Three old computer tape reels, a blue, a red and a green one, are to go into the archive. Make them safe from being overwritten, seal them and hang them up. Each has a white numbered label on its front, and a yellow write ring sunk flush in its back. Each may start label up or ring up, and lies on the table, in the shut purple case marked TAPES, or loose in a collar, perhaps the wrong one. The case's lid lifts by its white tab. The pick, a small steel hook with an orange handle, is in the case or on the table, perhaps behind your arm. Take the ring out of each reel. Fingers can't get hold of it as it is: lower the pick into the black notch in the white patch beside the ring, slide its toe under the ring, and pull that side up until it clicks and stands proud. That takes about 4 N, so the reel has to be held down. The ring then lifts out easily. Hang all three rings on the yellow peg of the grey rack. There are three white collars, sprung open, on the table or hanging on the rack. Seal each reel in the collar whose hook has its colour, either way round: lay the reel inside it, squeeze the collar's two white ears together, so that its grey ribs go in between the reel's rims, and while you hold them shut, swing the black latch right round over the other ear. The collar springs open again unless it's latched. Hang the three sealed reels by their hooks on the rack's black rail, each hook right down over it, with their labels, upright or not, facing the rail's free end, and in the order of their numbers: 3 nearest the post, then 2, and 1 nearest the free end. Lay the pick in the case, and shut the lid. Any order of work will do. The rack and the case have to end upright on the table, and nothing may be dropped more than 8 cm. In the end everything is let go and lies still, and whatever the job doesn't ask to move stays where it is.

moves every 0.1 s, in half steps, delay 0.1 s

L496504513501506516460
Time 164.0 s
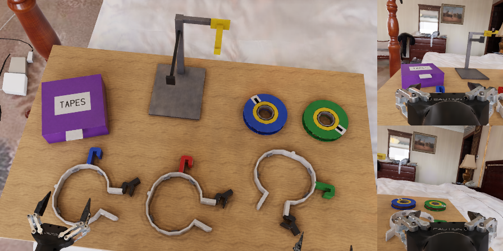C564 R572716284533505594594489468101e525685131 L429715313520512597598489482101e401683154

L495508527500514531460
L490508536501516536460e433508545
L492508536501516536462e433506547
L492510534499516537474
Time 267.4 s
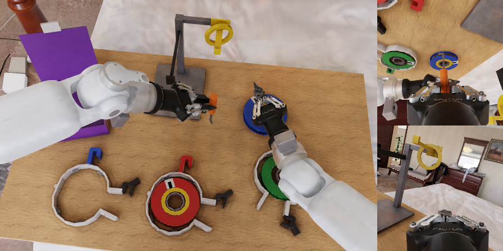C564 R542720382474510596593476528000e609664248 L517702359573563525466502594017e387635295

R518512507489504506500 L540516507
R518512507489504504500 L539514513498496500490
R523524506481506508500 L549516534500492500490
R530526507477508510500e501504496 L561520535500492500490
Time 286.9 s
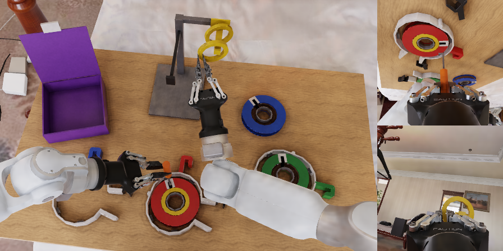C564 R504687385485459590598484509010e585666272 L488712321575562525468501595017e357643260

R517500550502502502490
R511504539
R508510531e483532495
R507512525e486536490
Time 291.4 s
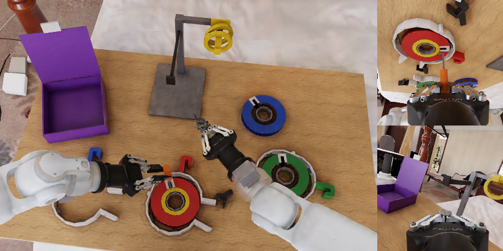C564 R502711353445511582579474556000e612662245 L488717321575562524469501595017e357644261

R489528449474478482500
R488530447474478480500e511476492
R491530449474480480500e506480497
R489524451474480482500
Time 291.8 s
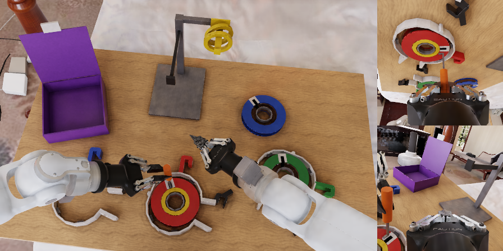C564 R502719339435539566563478575000e615655243 L488717321575562524469501595017e357644261

R489526451476480480500
R489530451476480480500
R487532450474480480500
R491532453474480478500
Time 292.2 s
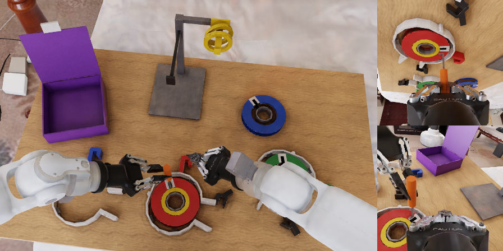C564 R501725328434559546548486587000e614650246 L488717321575562524469501595017e357644261

R492528455476482480500
R493524465481484483500
R493520471483488487500
R497520484490492492500
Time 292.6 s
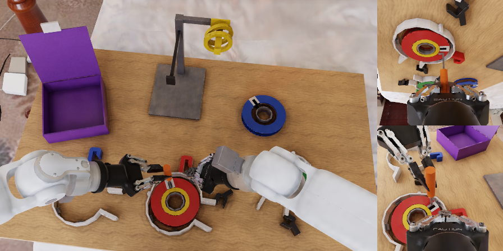C564 R501729319439574527535495593000e610645254 L488717321575562524469501595017e357644261

R498520490493496495500e486470521
R501520492495498497500e488466521
R501514496
R503514495498498498500
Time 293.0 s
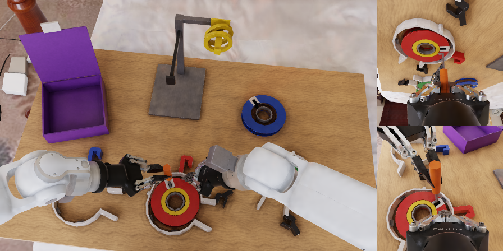C564 R500733317441577522532498595000e607641258 L488717321575562524469501595017e357644261

R499512496495498497500
R499514494e487476517
R499512494498498498500e489470516
R504506497
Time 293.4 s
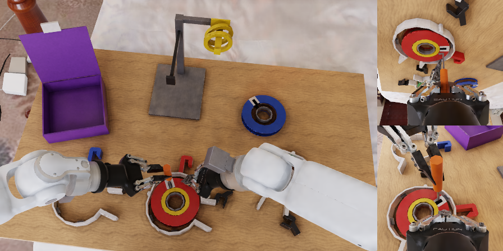C564 R500735316441579520531500595000e605639260 L488717321575562524469501595017e357644261

hold
hold
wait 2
R498502500 L501506504
R496504501 L501510506498500502490
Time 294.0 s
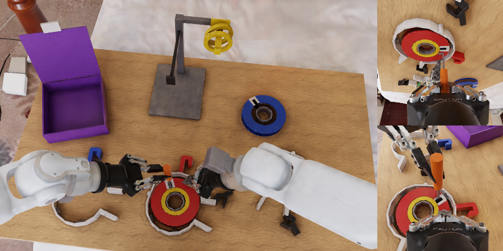C564 R500736316442579519531500595000e605638261 L488717321575562524469501595017e357644261

R496504503 L501514506
R496506503e490482512 L503512506499500504490
R498510500e488480512 L503508504
R502514502
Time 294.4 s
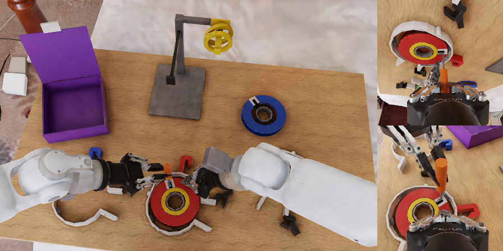C564 R499736316441579519531500595000e603636263 L488719322574563524468501595017e358644263

R502512502
R500512502
R502516502
R502514500e492488510
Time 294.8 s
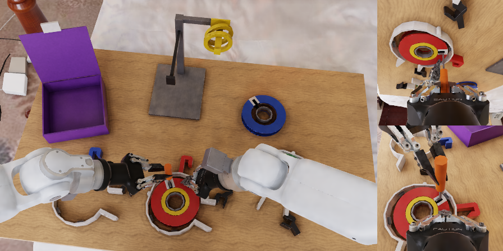C564 R499738317441579519531500595000e602635264 L488720322573564523468501595017e358644264

R504518497e490486510
R508524497
R500500500500500500500
R500500500
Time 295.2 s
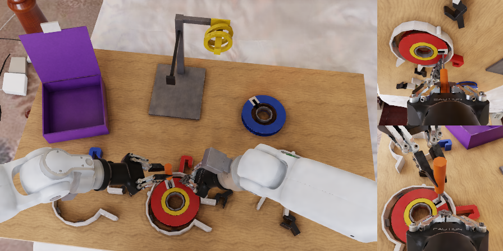C564 R498738318440578520530499595000e601634265 L488719322573564523468501595017e358644264

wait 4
L500502500
hold
L500508500
L500514500
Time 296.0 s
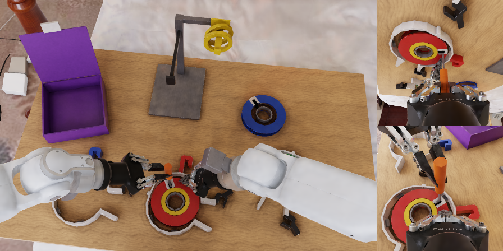C564 R498738318440578520530499595000e601634265 L488719323573564524468501595017e359644264

L500518498
L500518498
L500518498
L500520498
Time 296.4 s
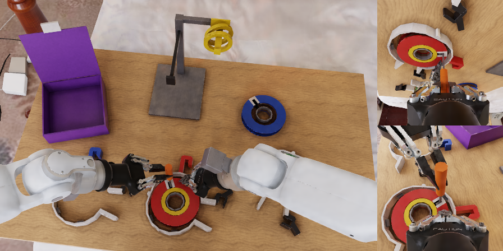C564 R498738318441578520530499595000e601634265 L488722323573564524468501595017e359645265

L500520498
L500518498
L500512498
L499508496
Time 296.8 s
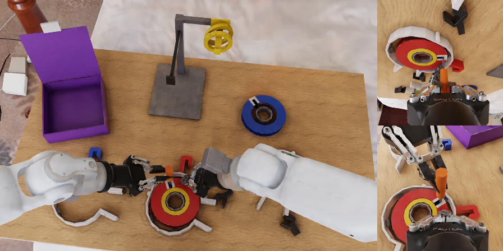C564 R498738318441578520531499595000e601634265 L488724323574563524468501595017e359646266

L500500500
hold
hold
hold
hold
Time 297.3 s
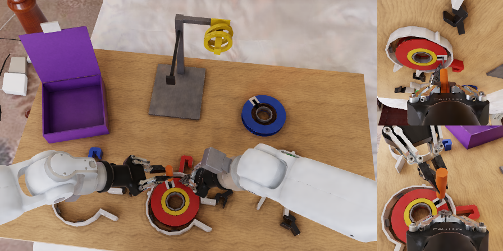C564 R498738318441578520531499595000e601634265 L489724323573564524468501595017e360646266

L501500494
L504500489
L505500485
L505500483
L503496485
L502492489
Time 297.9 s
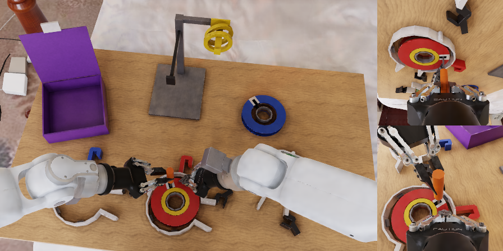C564 R498738318441578520531499595000e601634265 L489724321573564524468501595017e359646265

L501490496
L502486500
L502486500
L504484499
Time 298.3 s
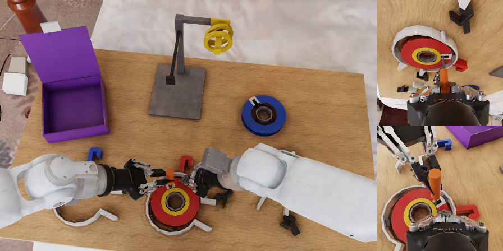C564 R498738318441578520531499595000e601634265 L489723320573564523468502595017e359645265

L502488500
L502494498
L498496502
L499498506
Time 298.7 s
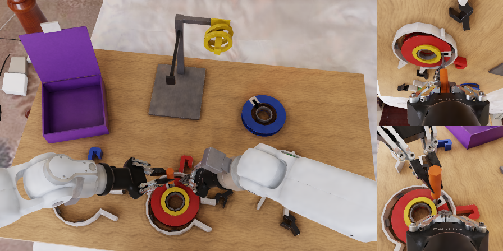C564 R498738318441578520531499595000e601634265 L489722320573564523469501595017e359645264

L496498511
L498498511
L498496513
L498496513
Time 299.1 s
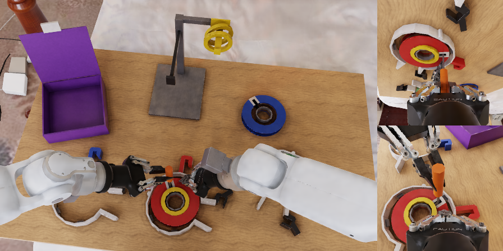C564 R498738318441578520531499595000e601634265 L488722322573564523468502595017e359645265

L499478508
L501458504
L502466500
L502486500
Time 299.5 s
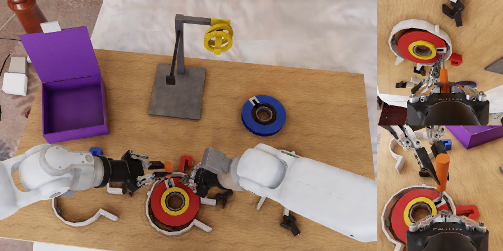C564 R498738318441578520531499595000e601634265 L488717324573564523468502595017e359644264

hold
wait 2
R499484496499494496500 L484498511499504514490
R497466492499490492500 L466498525498508531490
R491468494500482488500 L461490544501508536490
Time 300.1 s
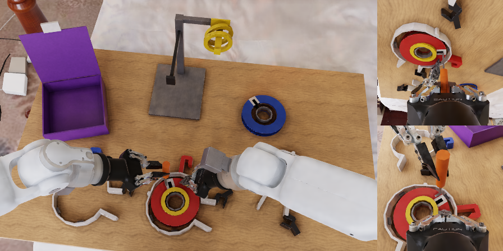C564 R499737317442580517528500596000e600632266 L485717324568570520471501596017e359642266

R484480489499474484500 L461490544501508536490
R486488488498472480525e441444541 L461492542499508537490
R488490490498472478525e432438541 L461494540499508537490
R492490499500482488520 L461496540499508537490e556398553
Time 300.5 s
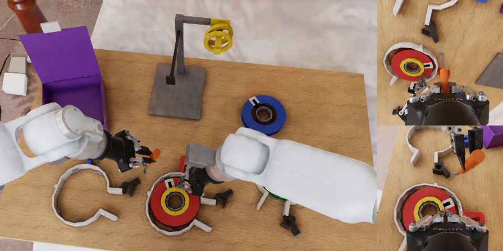C564 R498734314451587505511500599011e592624271 L476715331548586515478495597017e366635275

R497494507502496498506 L456498539497508537490
R501496506 L449500542497508539490
R498496502e488478502 L447502544497508541490e588392537
R496496501e484474503 L445502545499508541490e594406534
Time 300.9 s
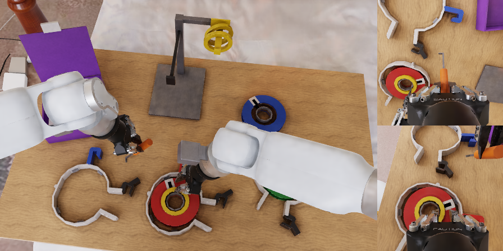C564 R497733314454589503507500600024e588620274 L468714338524597510486493599017e380615284

R498494502 L444502547499508539490
R496496501 L442504549497508539490
L442504551497508539490e610440524
Re484478503 L441508554498508535490e611448520
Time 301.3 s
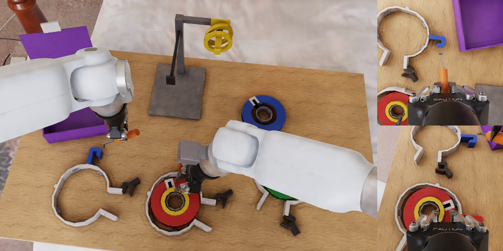C564 R497733315454589504506499600024e586617274 L458714345500600507494493600017e396601290

Re482476503 L435508555500506535490
L447508542501504526490
L454512539500504520490
L445518543498504523490e570502516
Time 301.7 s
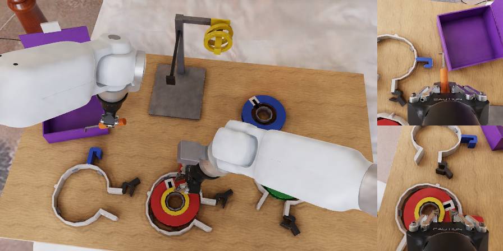C564 R497732314454589504506499600024e585615275 L447715356476597507501493600017e416595295

L440520548498504525490e575508519
L461510532499502516490
Re486484503 L461512530498502513490
Re486482503 L452518539499504514490
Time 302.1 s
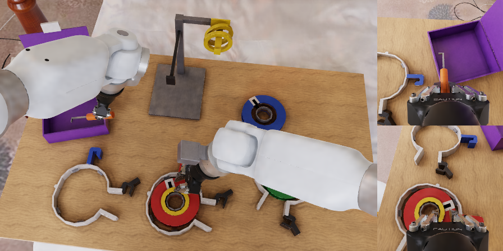C564 R497733314454588504506499600024e584614275 L438717363464593506505495600017e427597298

L445522543499504516490
L461516530500502512490
L468512526500502510490
L470512524498502509490
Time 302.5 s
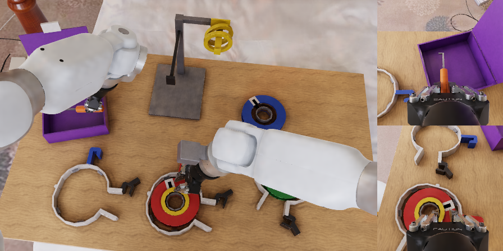C564 R497732314454589504506499600024e583612275 L429720370456589506507496600017e431602301

L472512523499502508490
L475508521499502508490
L482508513499502506490e494524509
Re490490502 L484508511e487520508
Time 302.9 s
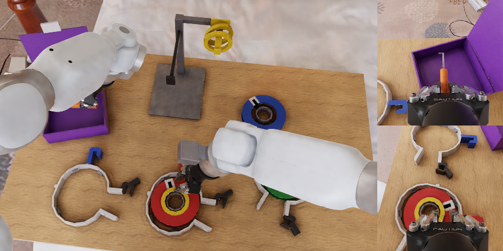C564 R497733314454589504506499600024e583612275 L424721374451587506509498600017e433606303

Re490488502 L491510508500500502490
L490506510
L487506508499500504490
L485506509
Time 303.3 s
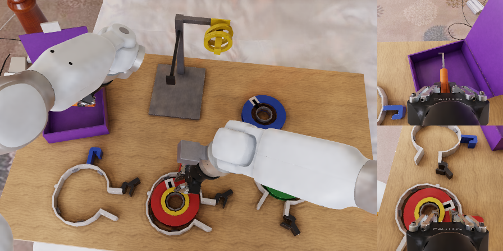C564 R497732314454589504506499600024e582611275 L422723376449586507509498600017e433609304

L491504508499502504490
L494502503
Le488506502
L496502499e486506503
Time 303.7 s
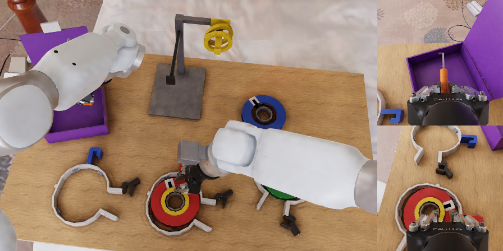C564 R497733314454589504506499600024e582611275 L421723377448585506510498600017e434610304

L502506498
L502504498
hold
hold
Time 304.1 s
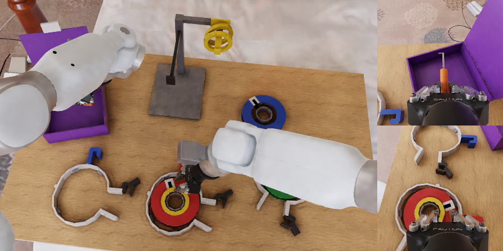C564 R497733314454589504506499600024e581611275 L421723377447585506510499600017e432611305

R500506498
R497512496500502500500
R497512492
R499514492
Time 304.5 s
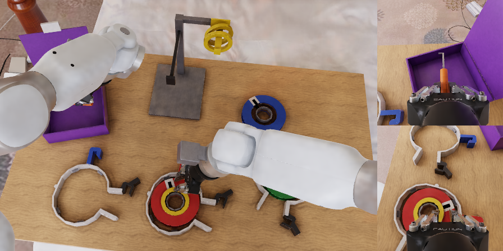C564 R497733314454588505507499600024e581611276 L421723377447585507510499599017e432611305

R501516496
R502514498
R502512502
R500514502
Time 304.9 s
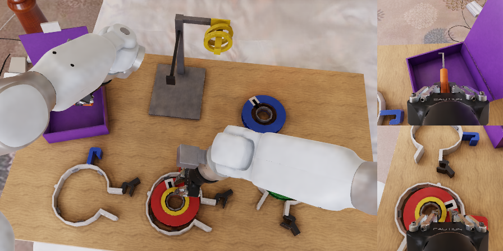C564 R497736313454589504507499600024e581612276 L421723377447585506510499599017e432611305

R502512502
R502514500
R502516502
R500500500
